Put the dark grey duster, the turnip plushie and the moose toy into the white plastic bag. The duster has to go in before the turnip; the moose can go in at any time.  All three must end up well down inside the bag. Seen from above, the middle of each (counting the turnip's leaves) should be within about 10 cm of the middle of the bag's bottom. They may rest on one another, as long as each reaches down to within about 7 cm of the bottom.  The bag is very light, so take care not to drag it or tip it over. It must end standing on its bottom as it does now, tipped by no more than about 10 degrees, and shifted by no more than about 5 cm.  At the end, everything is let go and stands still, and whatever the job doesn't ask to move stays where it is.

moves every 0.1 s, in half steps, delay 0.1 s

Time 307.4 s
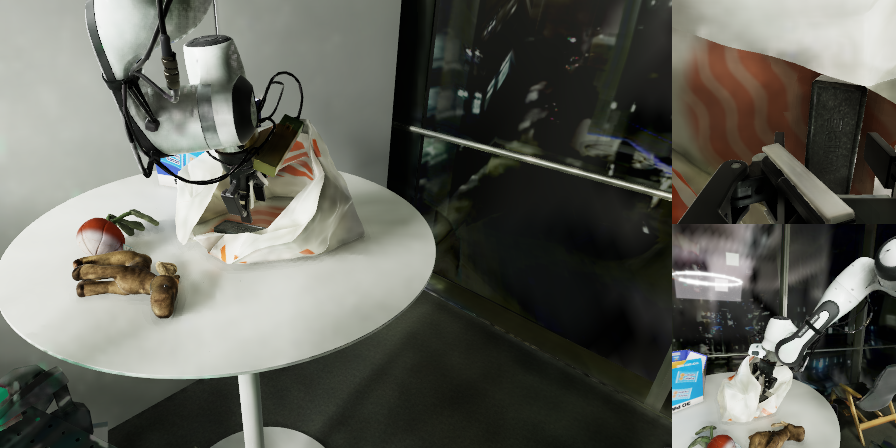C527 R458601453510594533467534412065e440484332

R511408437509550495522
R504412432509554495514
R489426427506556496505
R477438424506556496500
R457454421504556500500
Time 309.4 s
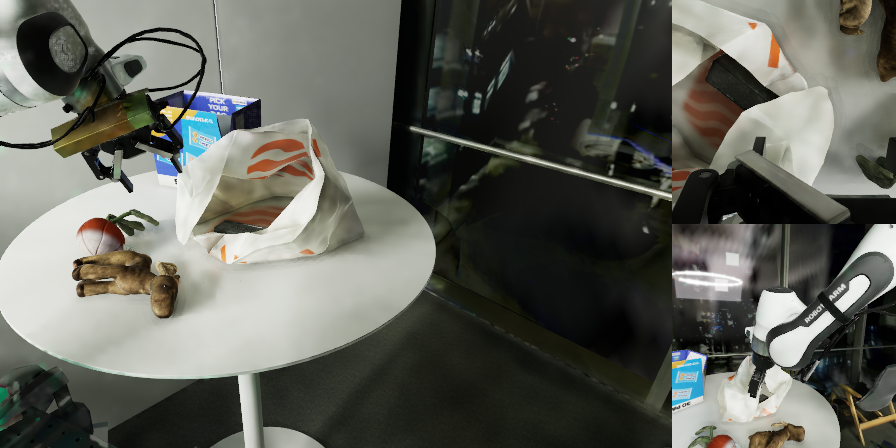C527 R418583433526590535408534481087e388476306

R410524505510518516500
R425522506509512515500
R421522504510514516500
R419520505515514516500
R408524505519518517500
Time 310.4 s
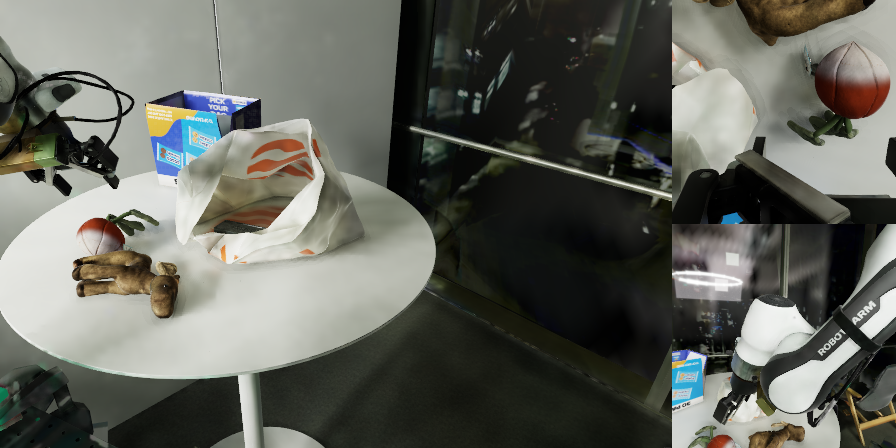C527 R387588433518586548402518505087e380480302

R456524500533518500500
R472536509531518499500
R488544512526514496500
R501544518521512496500
R507532519514508498500
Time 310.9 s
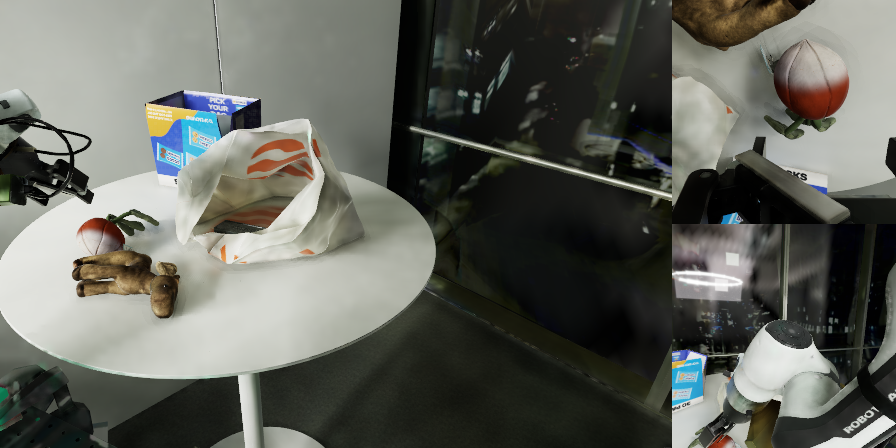C527 R380595432522577560403516517087e368486300

R508528521509506500500
R506522520506504501500
R502522521
R499520522
R497520521
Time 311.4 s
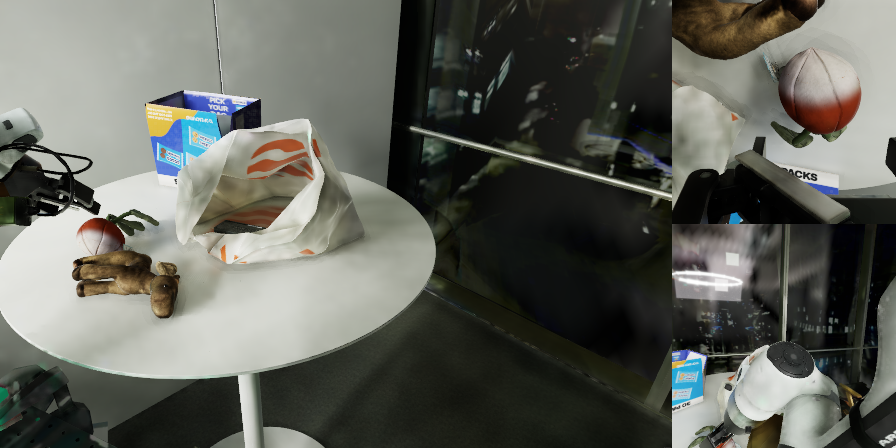C527 R382599433525575562403516520087e362490303

R495518522
R492516523
R490508522
R489504519
R489500519
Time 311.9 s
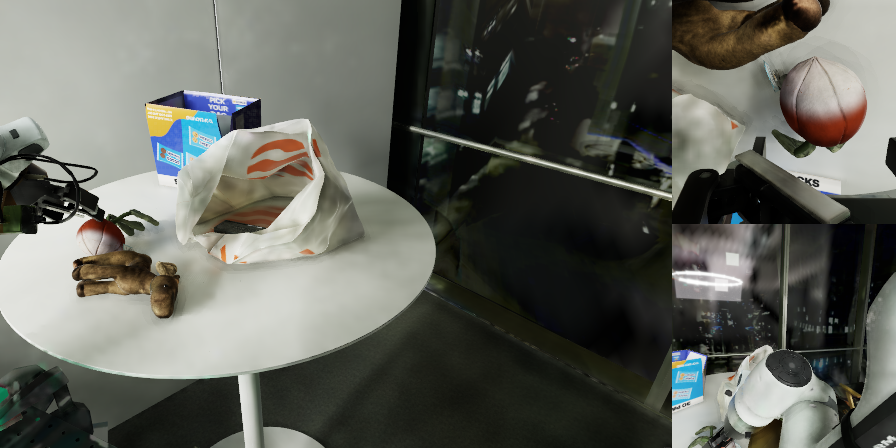C527 R383602434526575561403516520087e361491306

R490500517
R490498517
R490498517
R491498516
R495498511
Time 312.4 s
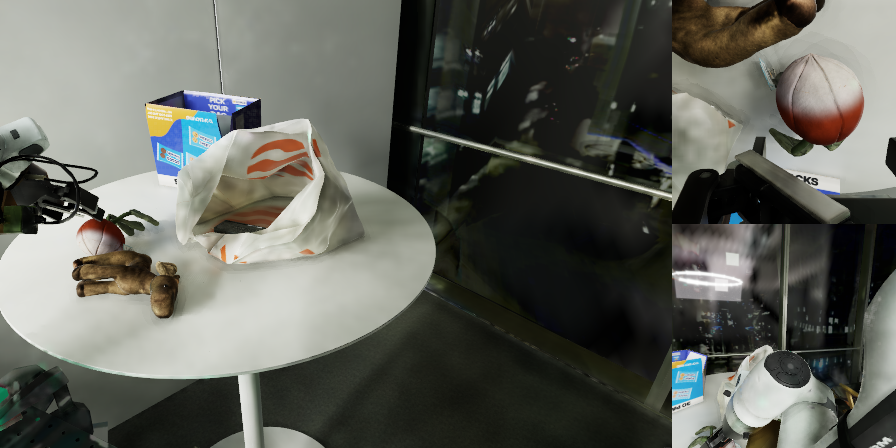C527 R381602436525574562403515521087e361492307

R498500505
hold
hold
hold
hold
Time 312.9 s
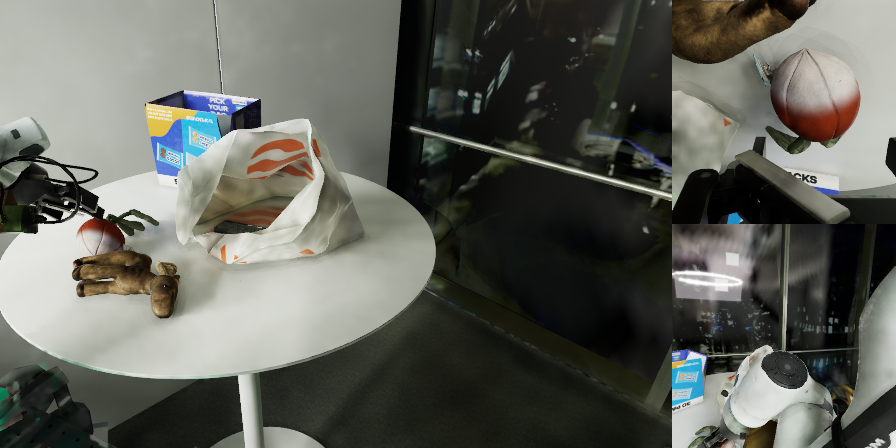C527 R381602436525574562403515521087e361492308

R505508502503498503500
R509516504504496511500
R516534507505494513500
R520550509503494517500
R515558511500496515500
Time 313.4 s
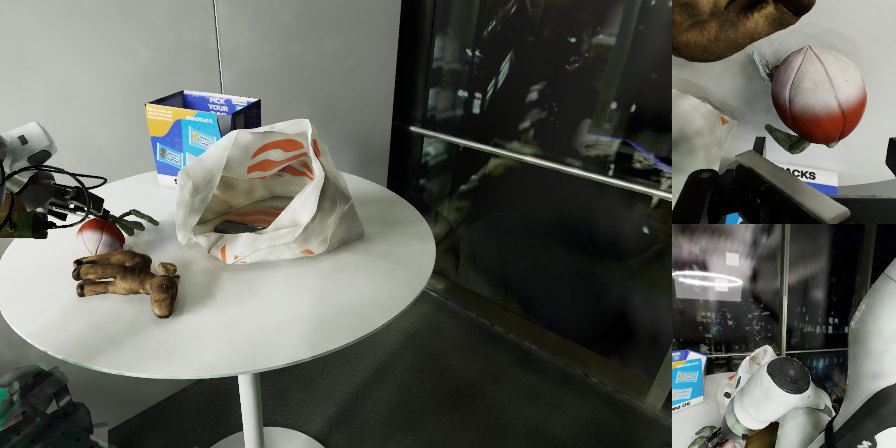C527 R383606439522572566403512519087e361493314

R505556513499496513500
R493538510498496510500
R486532511499498508500
R483526512499498508500
R486524511499498506500
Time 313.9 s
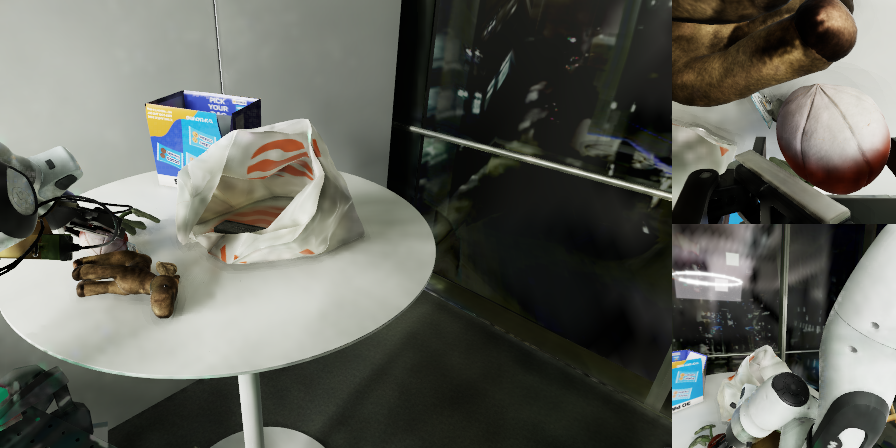C527 R386615440519573565402509518087e363495326

R490522513499500506500
R492520512
R492518514
R491516511
R492516512
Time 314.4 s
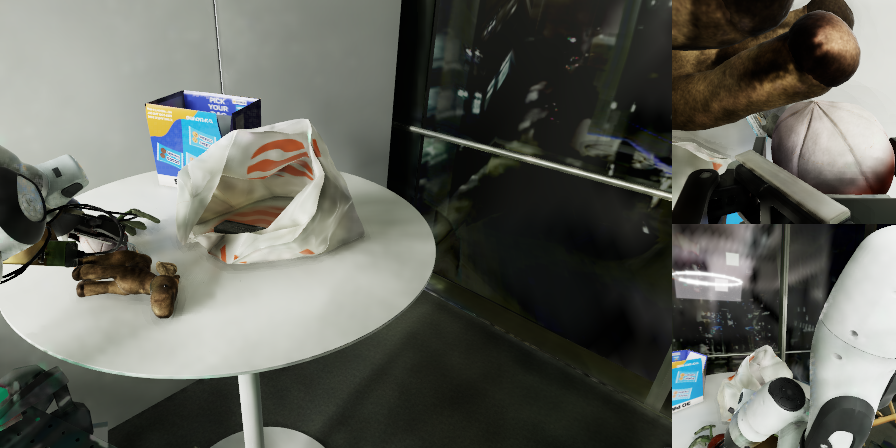C527 R386619442518574565402508518087e364496330

R492516512
R491512511
R491506511
R490502508
R488500508
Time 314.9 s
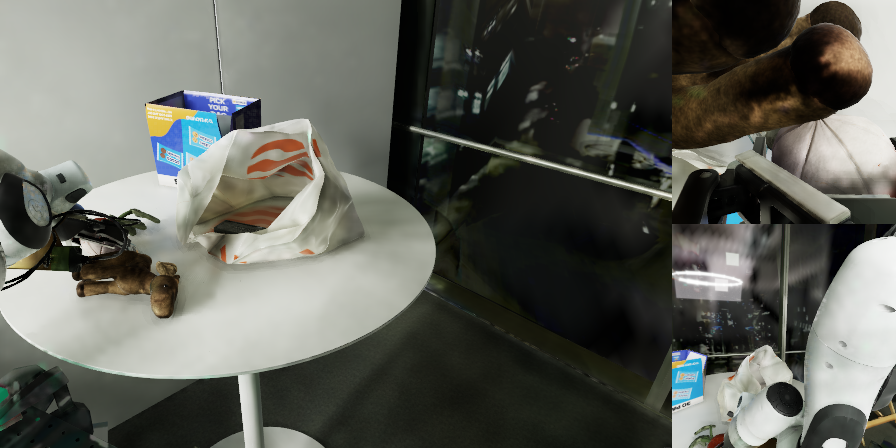C527 R387621443518574565402509518087e363498332

R489498506
R489498506
R491498505
R497498503
hold
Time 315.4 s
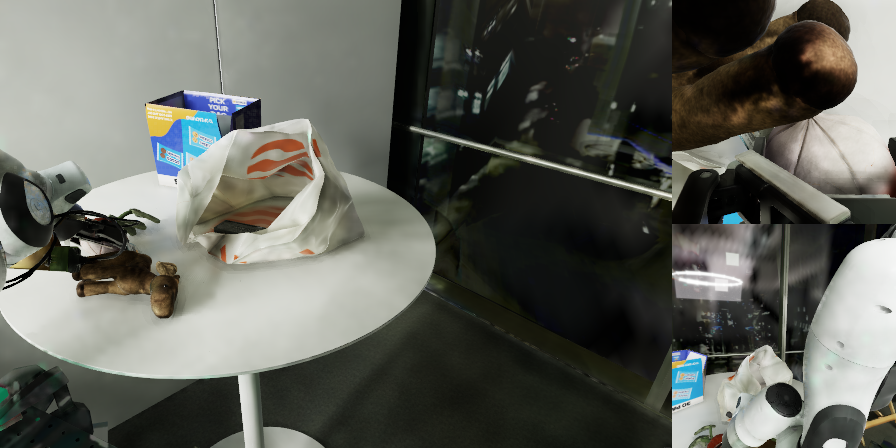C527 R385621443517574565402507518087e363498333

hold
hold
hold
R502498501501500498460
R500498500501500498460
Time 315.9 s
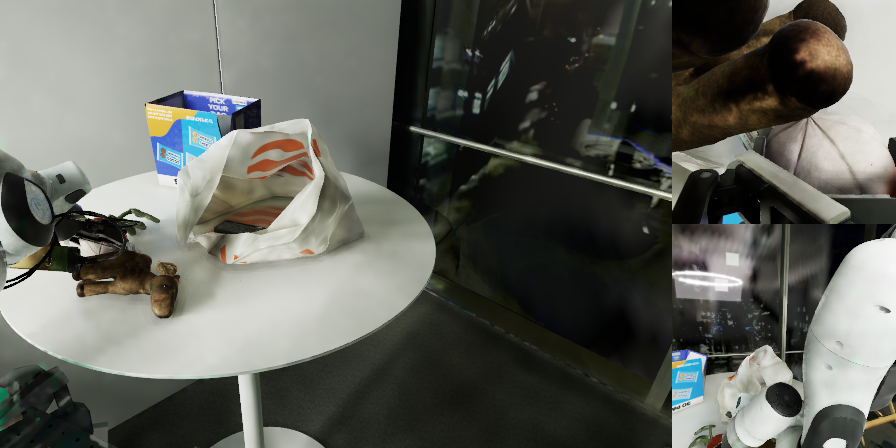C527 R385621443516574565402506518084e363498333

R500498500501500498460
R501500498501500498460
R499500497500500500460
R499500497500500500460
R499498497500500500460
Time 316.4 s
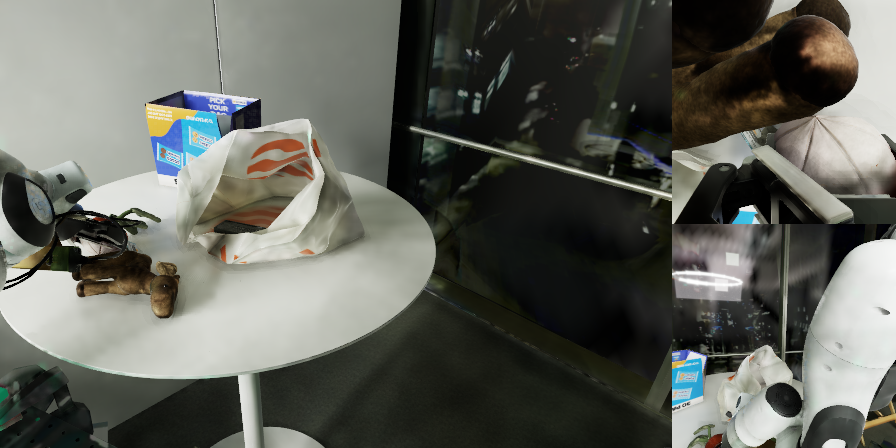C527 R385621443517574565402507518072e363498333

hold
hold
hold
hold
R499478493
R498454490497500501490
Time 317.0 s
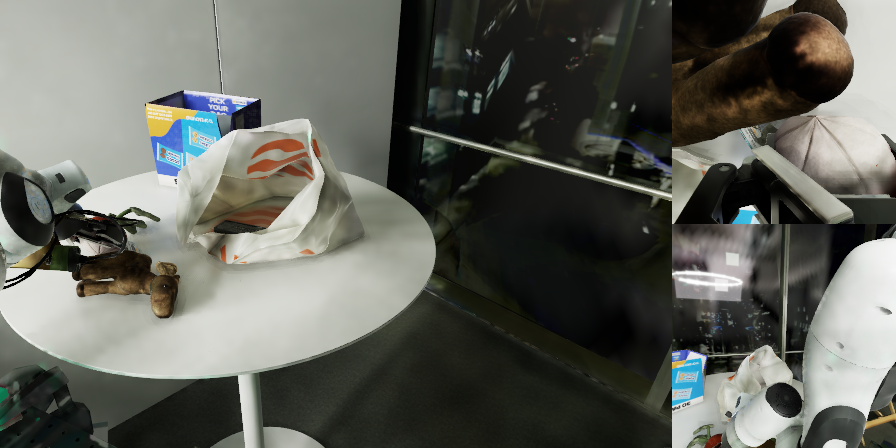C527 R385620444517573566402507517072e363497330

R495424482487496499490
R489406471477494498490
R487400461465490495490
R487406450454486495490
R493428447452486494490
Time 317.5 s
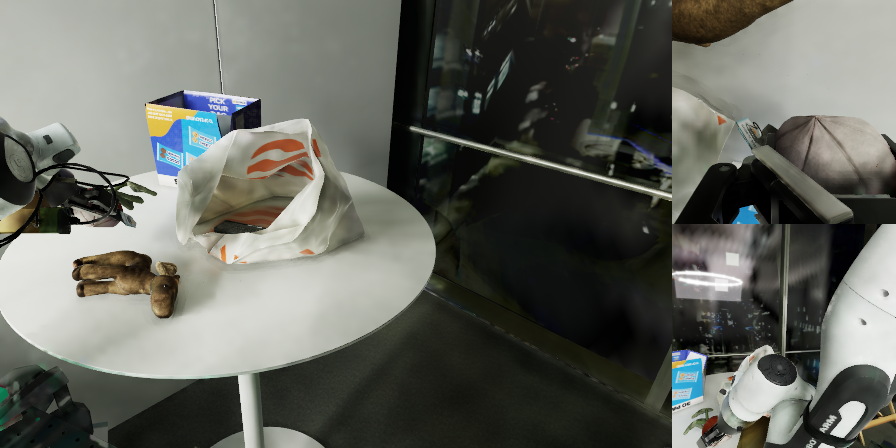C527 R385602443521577561402514516072e367489319

R500444452455486493490
R501474463467488496490
R501496474477490498490
R502512481483492499490
R503516484487494499490
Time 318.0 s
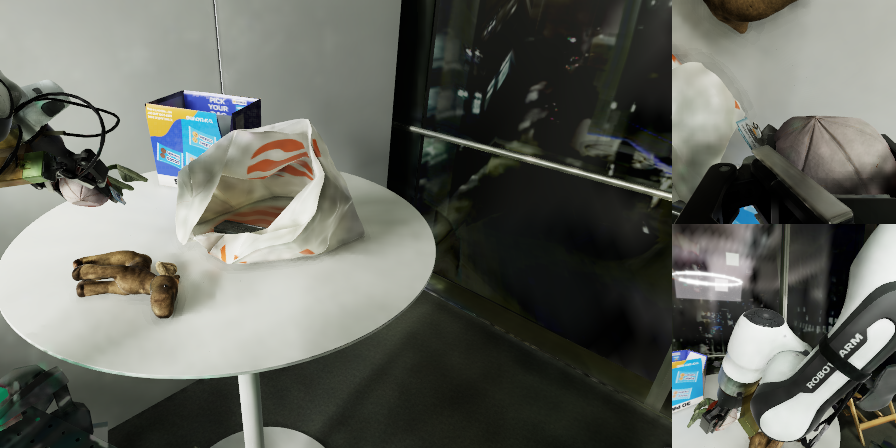C527 R385593439521584550402519509072e376482309

R501514487489494500490
R501514487489494500490
R500512491491496500490
R500508496493498501490
hold
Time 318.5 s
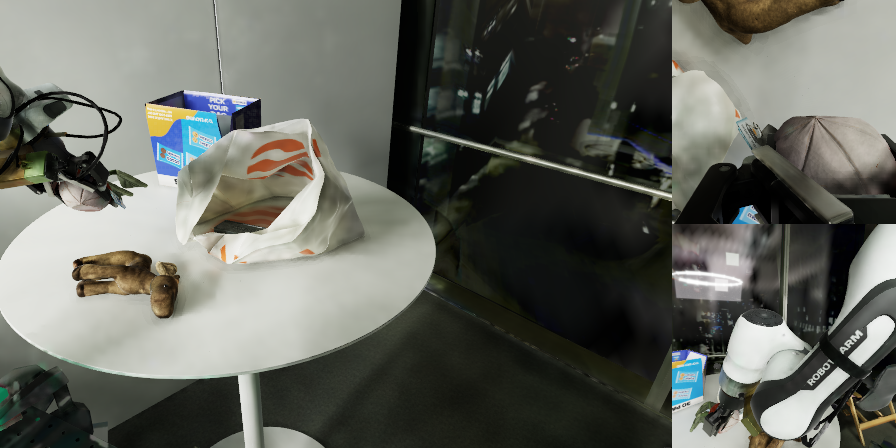C527 R385595437521586546402520506072e378481309

hold
hold
R503498503
R504500502
R504500502
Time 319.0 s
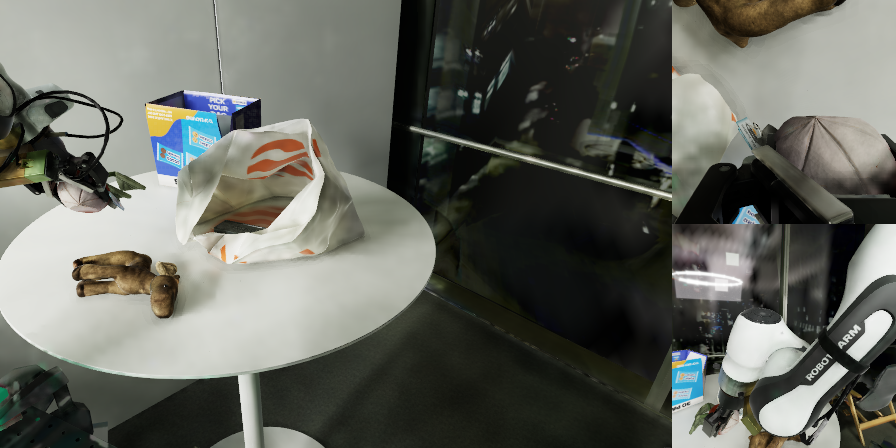C527 R385595437520587545402519506072e379481310

R504500502
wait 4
R521474488498500490490
R542446475496502480490
R568416461492502474490
R582398449492502470490
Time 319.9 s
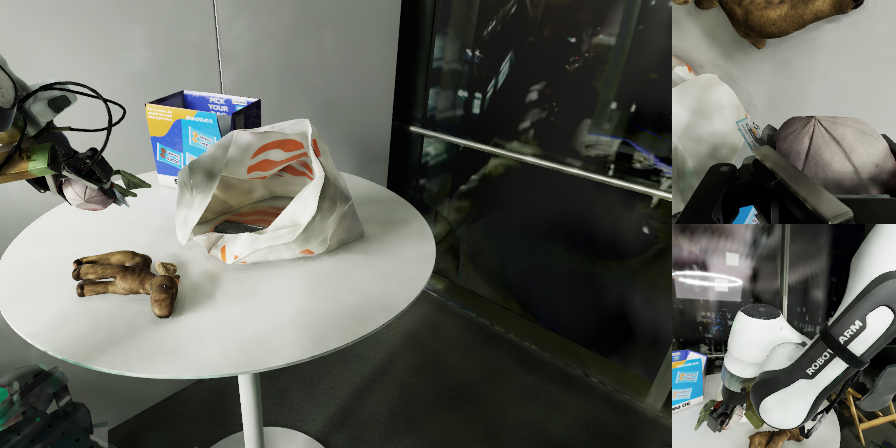C527 R391590435525587542403525506072e378481306

R596394443491502472490
R607396439490502474490
R603416441490502478490
R597436445490500484490
R589454448488500488490
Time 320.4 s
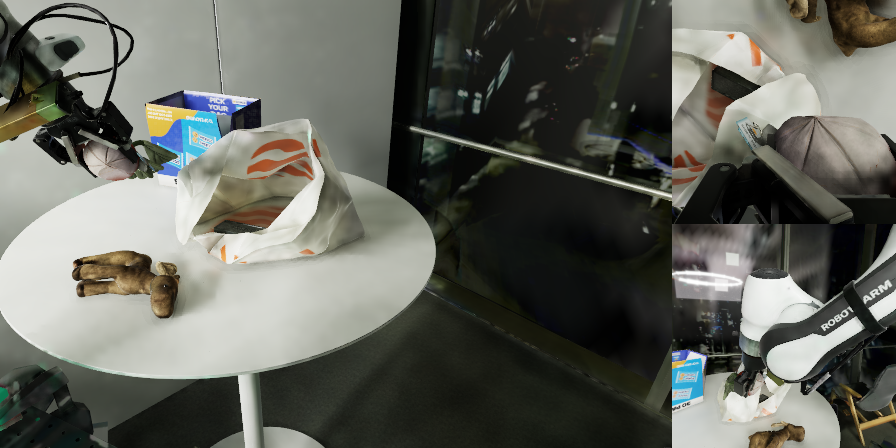C527 R409572427539585535409540505072e375482293

R565472459491500491490
R565480463491500496490
R568482465491500496490
R580480464488500497490
R562488469490500498490
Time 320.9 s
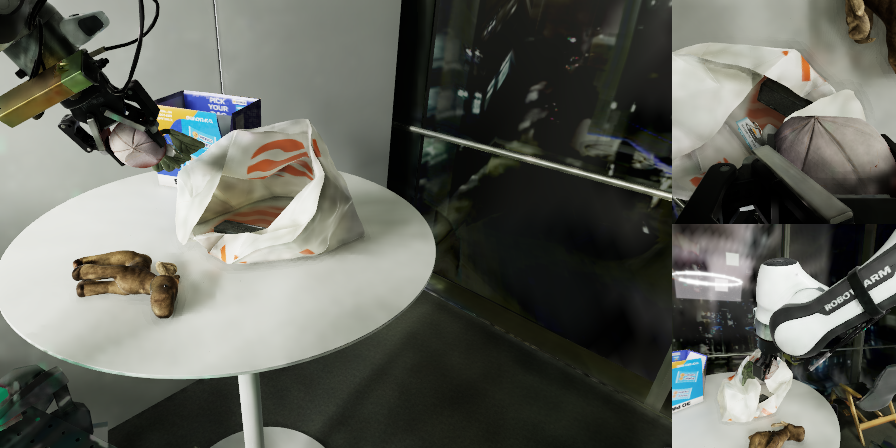C527 R424565423544585530411545504072e375482290

R565492472489498500490
R572494476487498501490
R585492477487498501490
R596498482485498504490
R596504491483496508490e557470539
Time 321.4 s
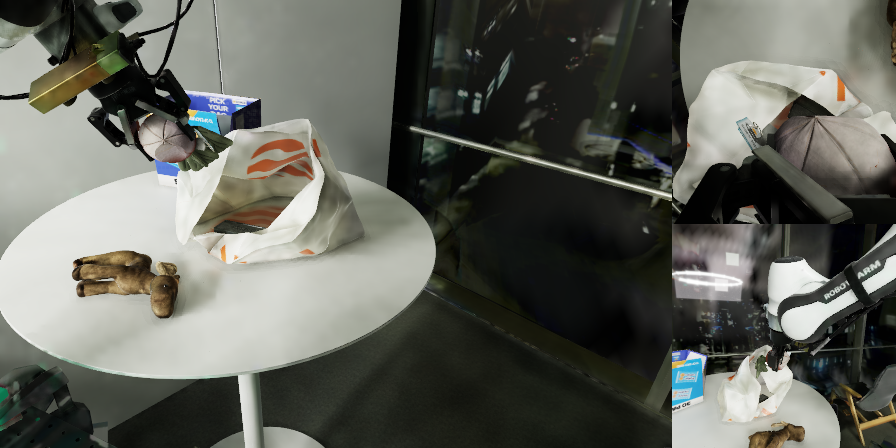C527 R438561418546586524412547501072e378481291

R596510497482494510490e569466547
R566516504486494511490
R561530516484490515490
R559542525482486516490
R552542526484486515490
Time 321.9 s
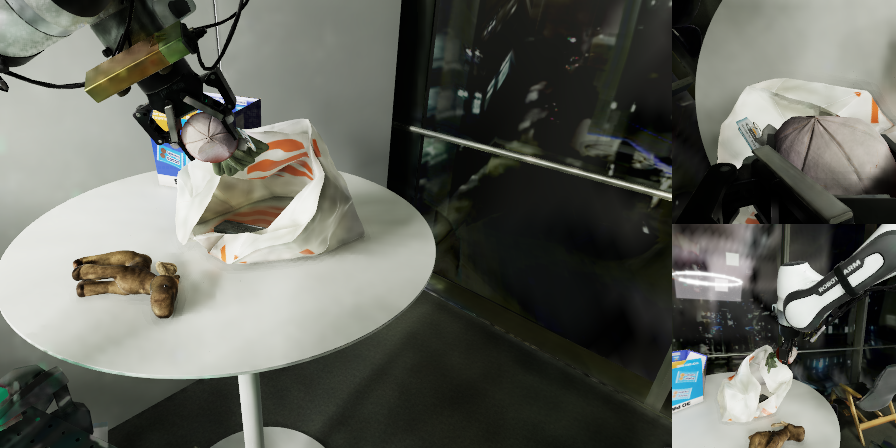C527 R453562418543589518411544494072e387477298

R545556540484480521490
R536570551485476524490
R527572556487476525490
R518578567488476527490
R511582577490474531490
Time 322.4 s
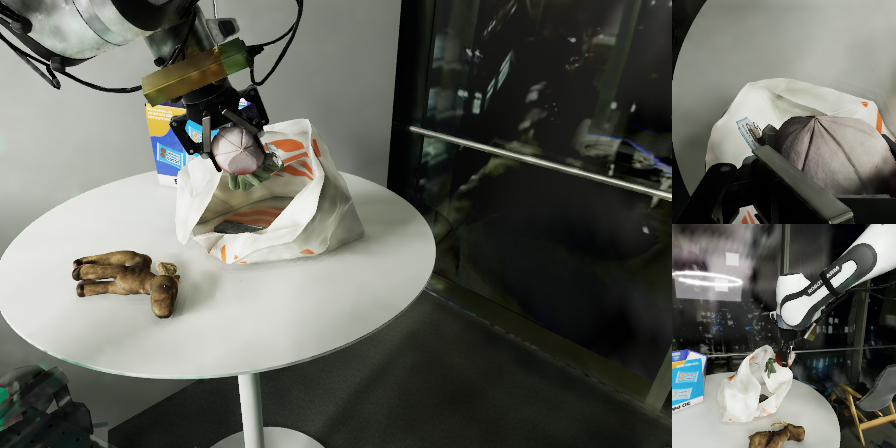C527 R461570424532594514408534480072e401474309

R504572570492478527490
R503572576497484531490
R501570581500488535490
R498556567502492529490
R495564570504492530490
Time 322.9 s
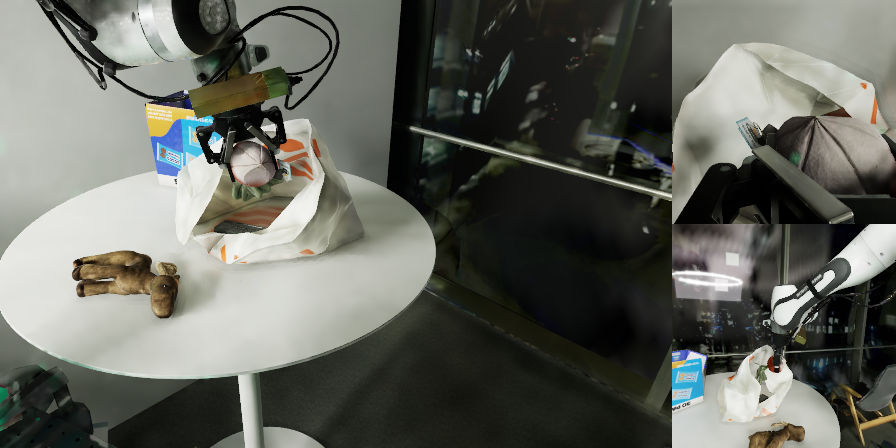C527 R463579436516598514407520470072e418475320

R490570575505492533490
R487566567505492528490
R488574571506490525490
R487580573510488522490
R484584574512484517490
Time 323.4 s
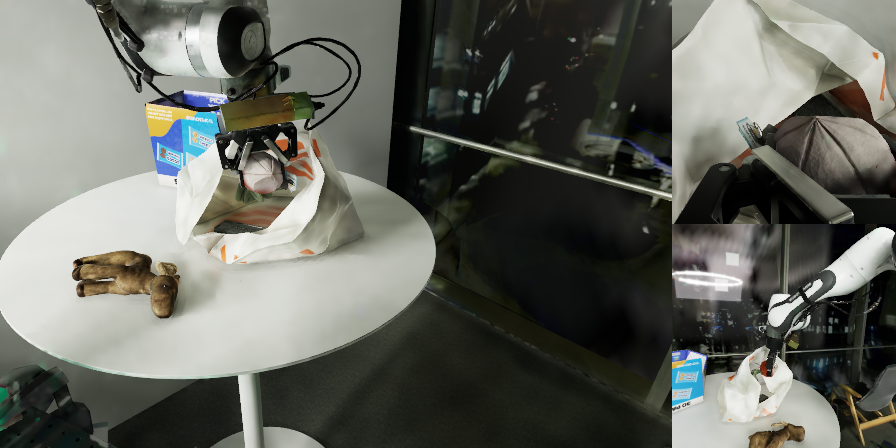C527 R464587446503598517406509466072e432480329

R482586573512480512490
R481586571514476502490
R480584568517474497490
R480568550512480497490
R480562544514482493490
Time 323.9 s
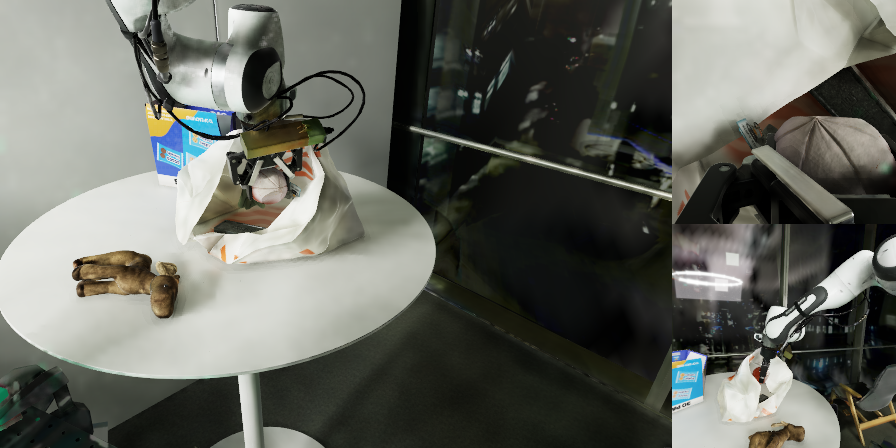C527 R464598457499597526411511456072e441486336

R485556539517482488490
R483548532514484489490
R480550524517486488490
R478548519517486488490
R478546514516488490490
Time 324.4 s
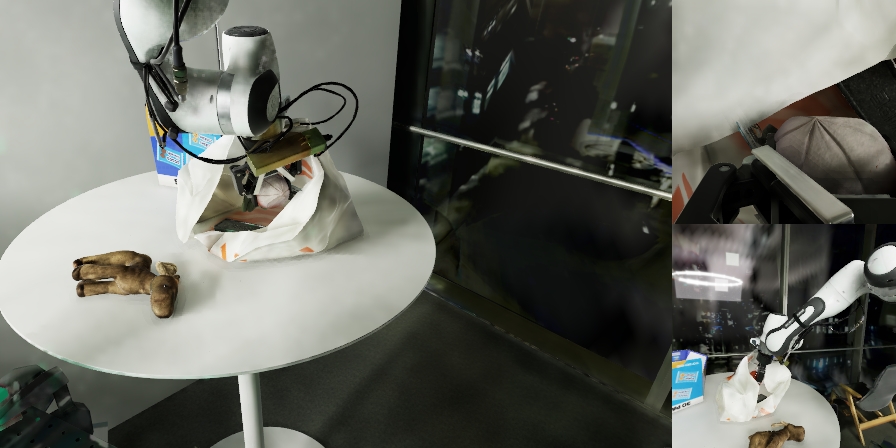C527 R466602464505593536417524449072e444489340

R478544510516490490490
R477542507516492490490
R477540507516494490490
R475538502511496494490
R473536501511496494490
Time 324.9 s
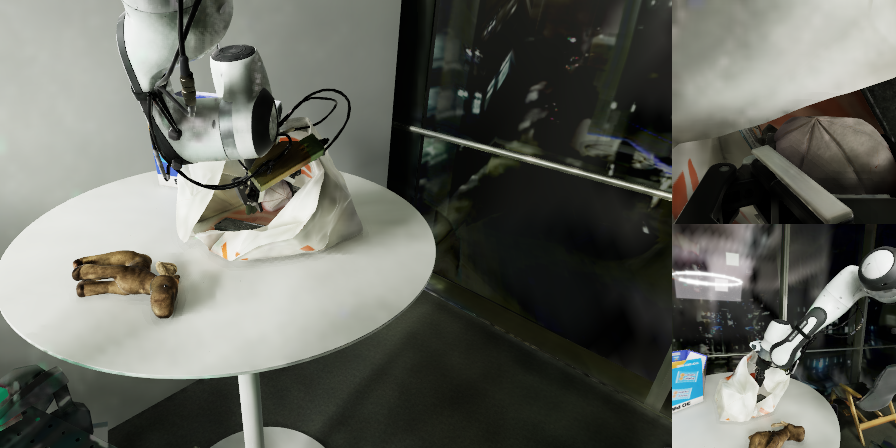C527 R466605467511589545423536447072e443490343

R475534502513494495490
R474532499510496498490
R472532494506498501490
R473530492
R473528492
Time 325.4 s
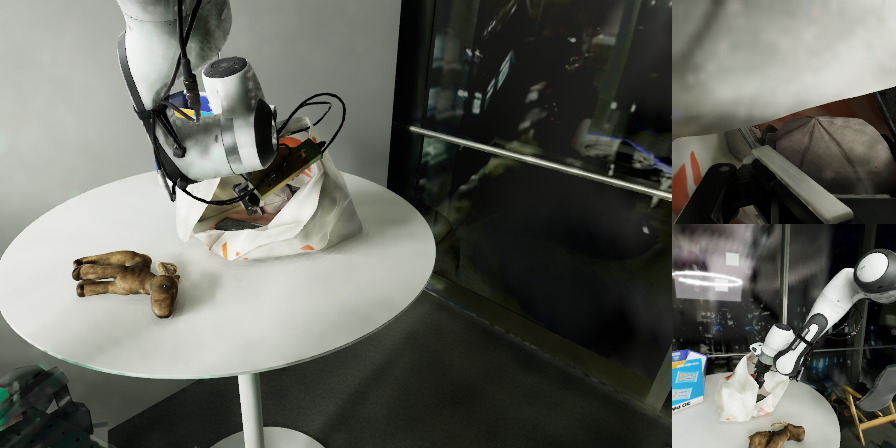C527 R467606469513586550426542448072e442491345

R473526492
R474526490
R475524491
R484518493
R493508497
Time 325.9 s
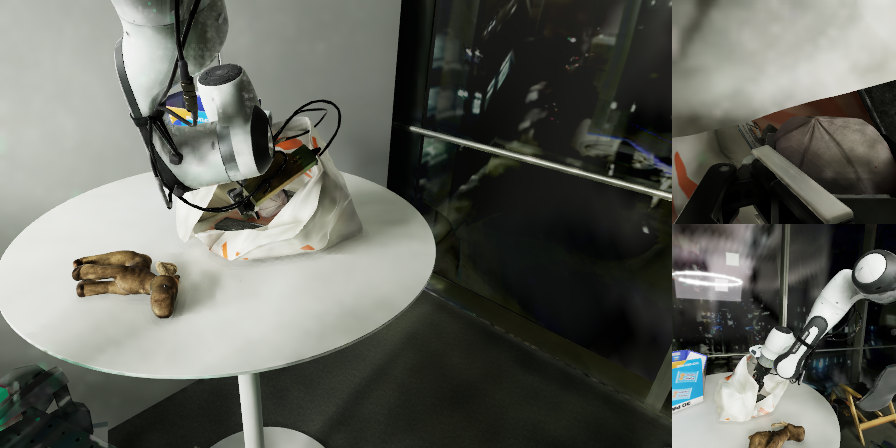C527 R463610468512586550425541448072e441491346

hold
hold
hold
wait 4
R502498501500500500516
R502498501500500500516
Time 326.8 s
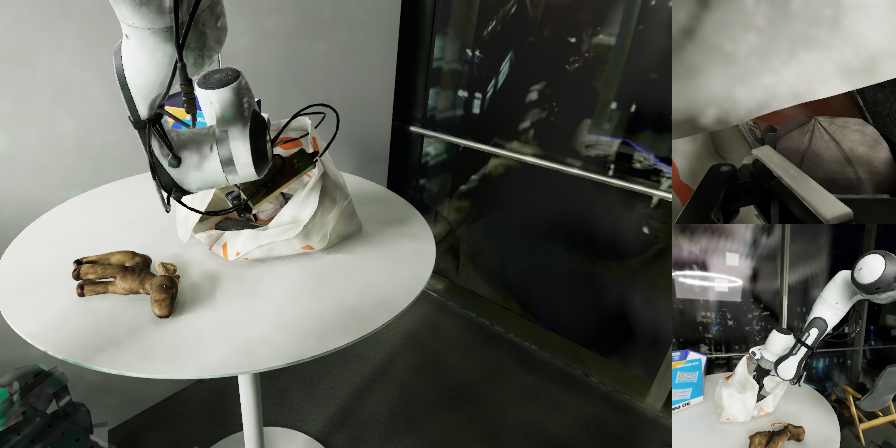C527 R463610467511586550425541448072e441492346

R502498501500500500516
R502498501500500500510
hold
hold
hold
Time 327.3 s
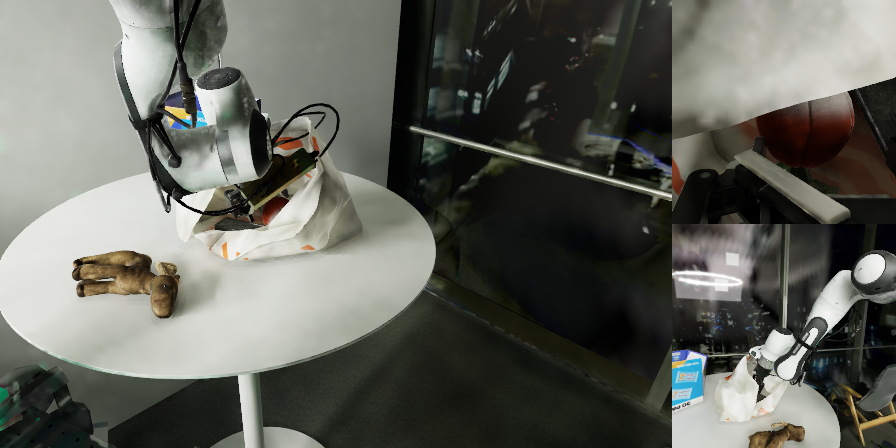C527 R463610468511586550425541448088e441492346

hold
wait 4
R500480489
R501460478500502500500
R506440468502506501500
R509430456502508501500
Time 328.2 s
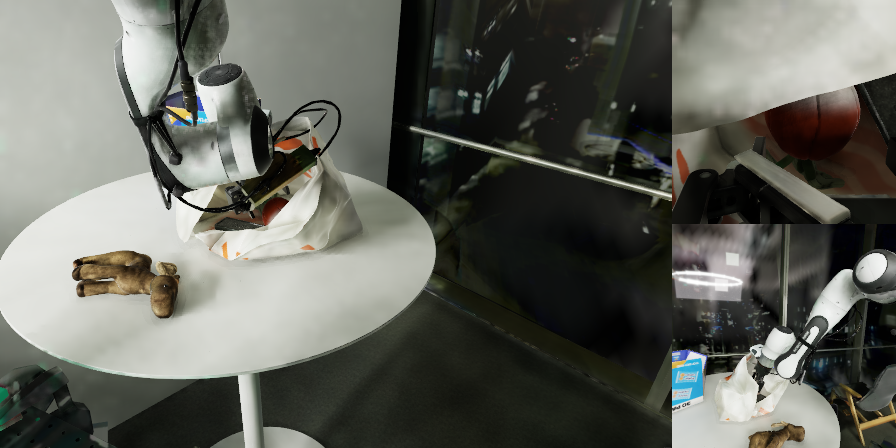C527 R464606468511585552424541450088e441490343

R508424444502512501500
R506422437499514502500
R503420431499520502500
R500416428500522504500
R487416417499530506500
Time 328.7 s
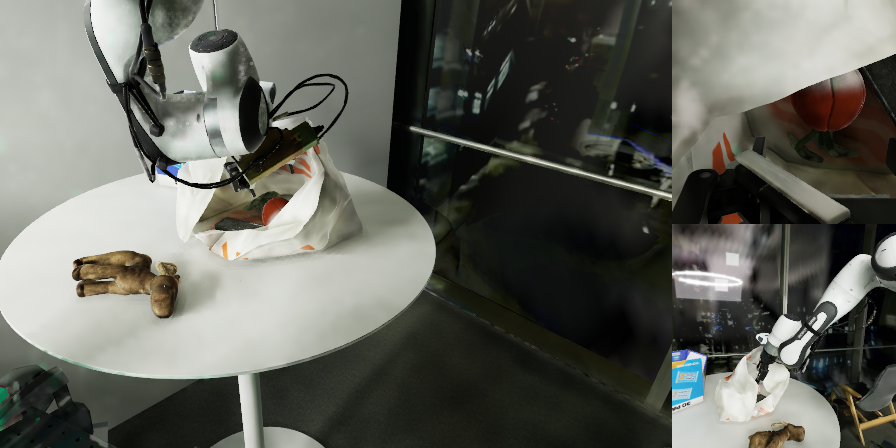C527 R466590462514583554418541460088e435482333

R476416408499536508500
R459428400499542508500
R447440399498544510500
R455460414499538508500
R449470418498540510500
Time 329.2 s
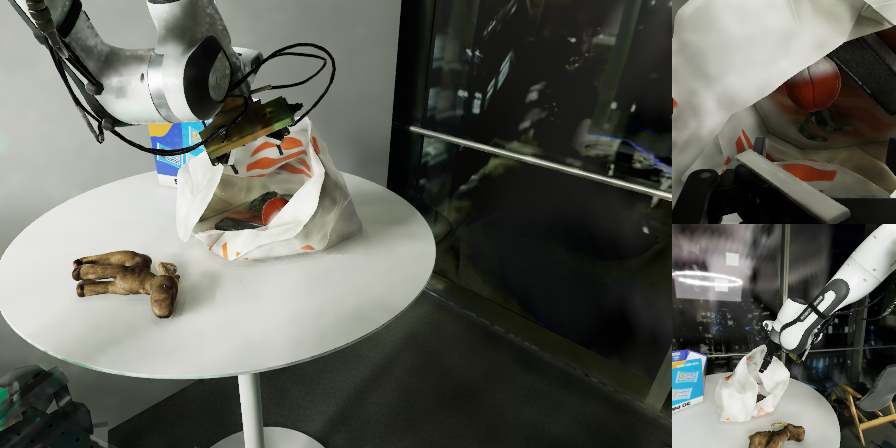C527 R460577450520583552409535479088e419475320

R441476421499544513500
R448482435500536511500
R439482435501538512500
R431484434502542514500
R442488443503536512500
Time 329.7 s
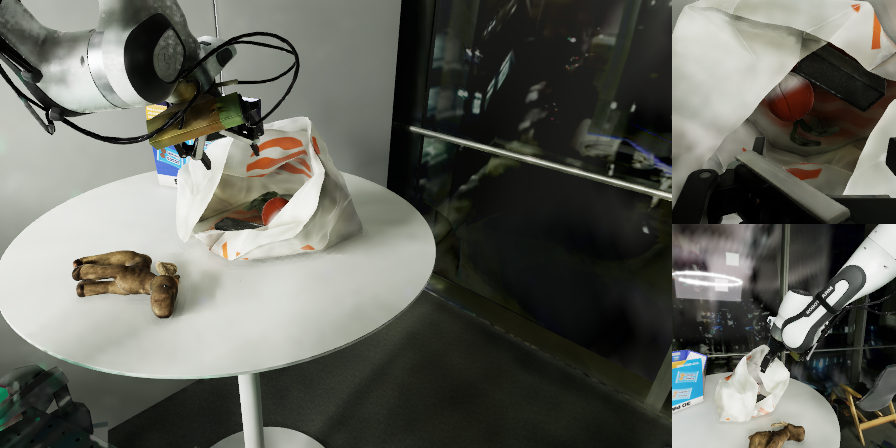C527 R450575440525585546404528500088e404474311

R437488441505538513500
R431488438507542514500
R444492448506536511500
R437492445507538510500
R432494443508544510500
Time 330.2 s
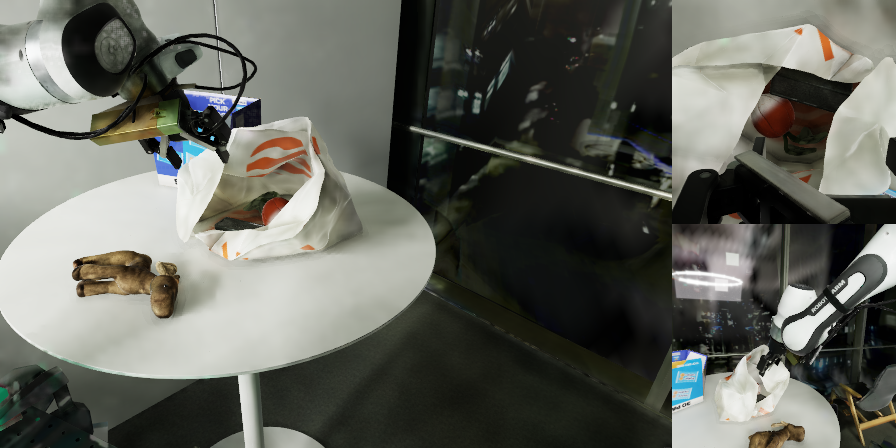C527 R439574433528586543405520522088e392475303

R446494454505536509500
R441496451507538510500
R435498451507544510500
R424504450506550511500
R417508451507554510500
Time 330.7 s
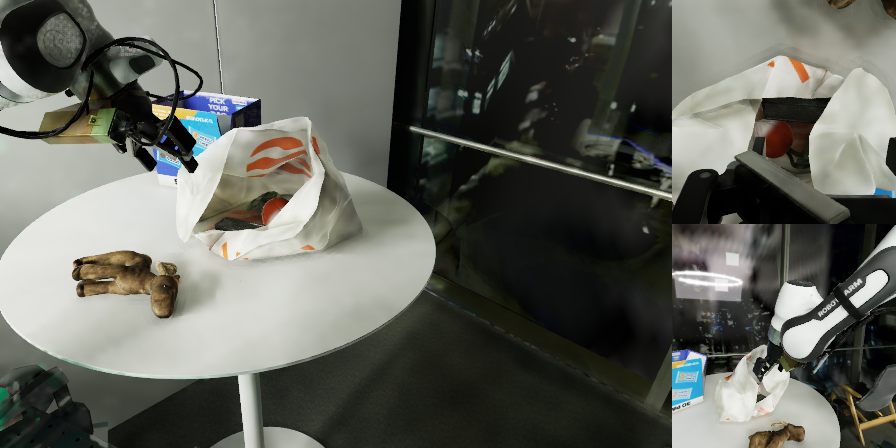C527 R428575425532587537412513545088e381479295

R418512454507556510500
R420514459505556509500e440538464
R426518464502556510500e449532477
R425520473501556513500
R425522481502556516500
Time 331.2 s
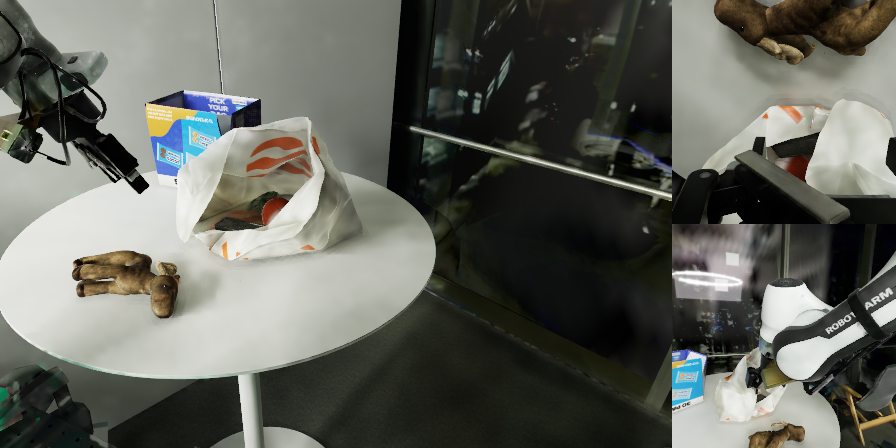C527 R413580417539588526431508572088e371485290

R427524487502556516500
R428528489501554518500
R430532490501554518500
R432542491501552518500
R433552492501550518500
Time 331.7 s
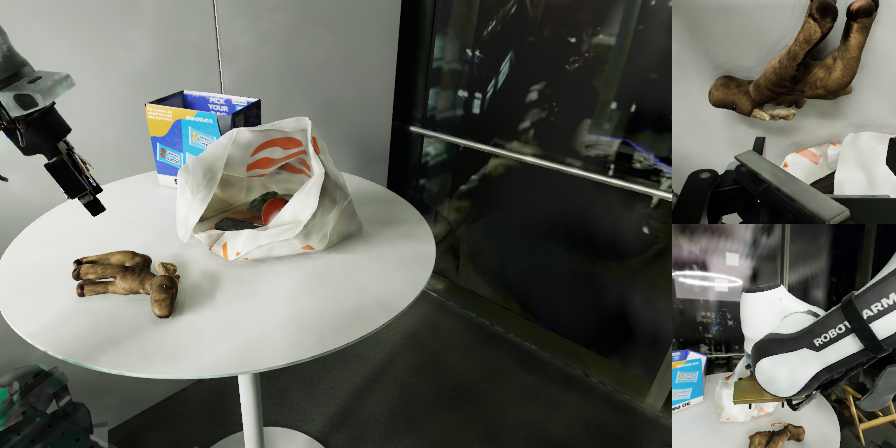C527 R401588413537592514458503591088e366488292

R451538497501536513500
R460540502501526512500
R467540505501520512500
R467542505501518512500
R468540508501514512500
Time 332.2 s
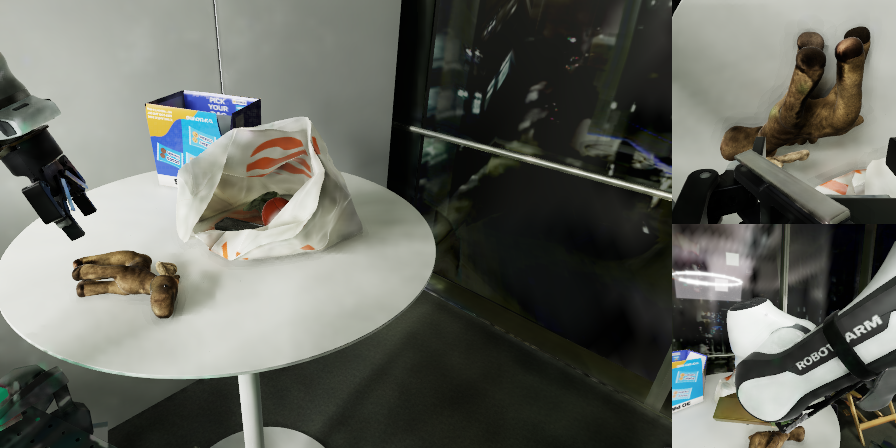C527 R397597410536593507475503597088e363490296

R470528513504510511500
R473522516504506511500
R475518517504504511500
R475518517504504511500
R477520516504504511500
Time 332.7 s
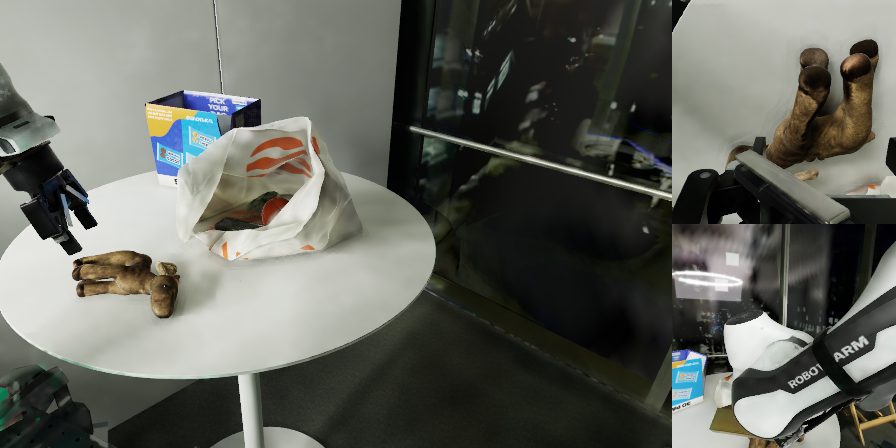C527 R396602410535593505479503598088e362491299

R477520516505504509500
R477520516505502509500
R478516514505502509500
R478510514505502509500
R479506512505502509500
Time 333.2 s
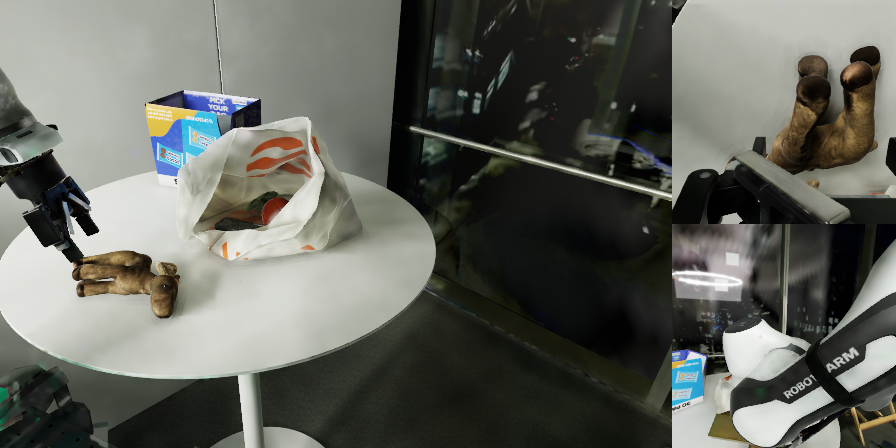C527 R395605410535593505480503598088e362491301

R479504512505502509500
R479502512505502509500
R479502512505500509500
R482502510503500508500
R488500508
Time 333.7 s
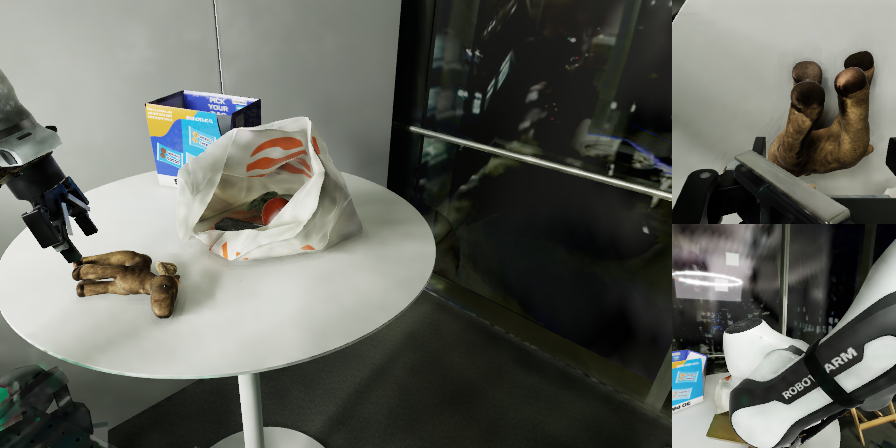C527 R394606411533594506480500598088e362490301

R491500505
R497498503
hold
hold
hold
